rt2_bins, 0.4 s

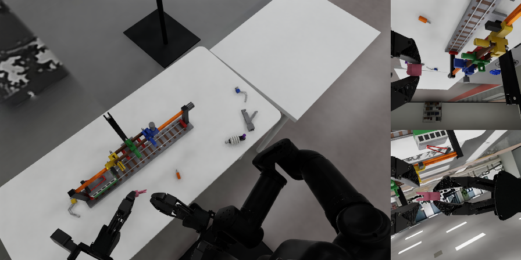R 405 35 241, 92 37 12, 4 -40 92, 26. L 454 81 261, 40 -85 -35, 3 -37 93, 17. Camera 242 6 1053, 28 -27 -92, -69 -72 0

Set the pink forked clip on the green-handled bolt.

0 120 125 127 128 128 128 173 128 128 128 128 128 128 255
